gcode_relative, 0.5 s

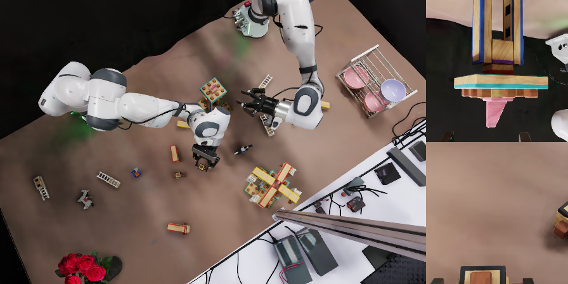R 554 -201 59, 36 -59 -72, -86 -51 -1, 58. L 408 113 284, -82 -52 -24, 54 -84 1, 49. Camera 724 -233 1329, -19 12 -97, 53 85 0

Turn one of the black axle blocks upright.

T1 G91 G1 X-0.2 Y-0.2 Z-14.1 A-0.4 B0.2 C0.2 S18.1
T2 G91 G1 X0.0 Y0.0 Z0.0 A0.0 B0.0 C0.0 S48.3
